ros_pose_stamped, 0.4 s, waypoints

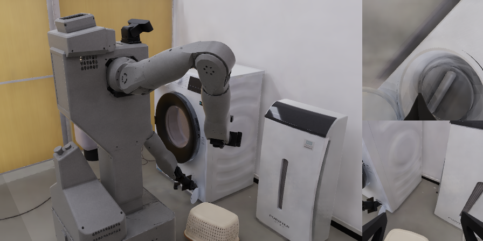R 406 -365 664, 82 46 -35, 49 -87 0, 85. L 573 103 90, 66 -12 -74, 62 64 45, 0. Camera -671 -1415 1294, 56 75 -34, 80 -60 0
right_pose: {position: {x: 0.4056, y: -0.3646, z: 0.6644}, orientation: {x: -0.793, y: -0.208, z: -0.554, w: 0.144}}
right_gripper: {position: 0.0848}
left_pose: {position: {x: 0.5728, y: 0.1027, z: 0.0899}, orientation: {x: 0.412, y: 0.837, z: 0.099, w: 0.345}}
left_gripper: {position: 0.0000}

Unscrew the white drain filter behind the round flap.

right_pose: {position: {x: 0.4057, y: -0.3649, z: 0.6644}, orientation: {x: -0.793, y: -0.208, z: -0.554, w: 0.143}}
right_gripper: {position: 0.0854}
left_pose: {position: {x: 0.5850, y: 0.1022, z: 0.0972}, orientation: {x: 0.413, y: 0.834, z: 0.102, w: 0.351}}
